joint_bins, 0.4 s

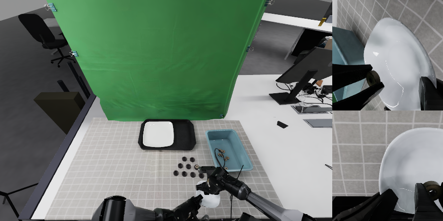R joints 42 71 -45 -1 68 43, 143 -171 123, 0 0 -100, 1 -100 0, 21. L joints -88 101 -50 95 22 -26, 106 -124 84, 40 -63 -66, -37 55 -75, 3. Camera -48 33 923, 69 1 -72, 0 -100 -2

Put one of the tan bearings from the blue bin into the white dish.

116 144 135 131 105 117 23 128 128 128 128 128 128 0
